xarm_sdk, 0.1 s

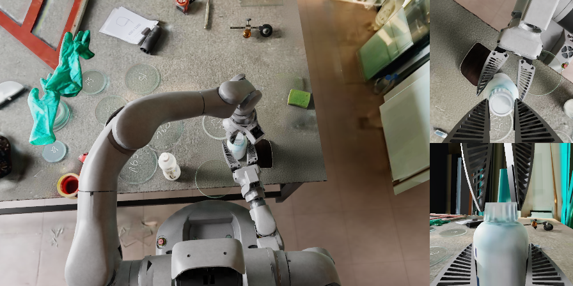R 463 -112 102, 97 24 -4, 24 -97 0, 87. L 450 -113 183, 0 0 -100, -57 82 0, 43. Camera 27 -13 1366, 32 -1 -95, -5 -100 0
right.set_servo_cartesian([463.4, -112.3, 102.1, 172.6, -87.9, 21.1])
right.set_gripper_position(616)
left.set_servo_cartesian([450.1, -113.0, 183.2, 179.9, -0.3, -145.0])
left.set_gripper_position(301)

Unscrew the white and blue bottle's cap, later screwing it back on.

right.set_servo_cartesian([463.6, -112.4, 103.4, 173.4, -88.1, 20.4])
right.set_gripper_position(391)
left.set_servo_cartesian([450.0, -114.0, 185.3, 179.9, -0.2, -128.5])
left.set_gripper_position(198)
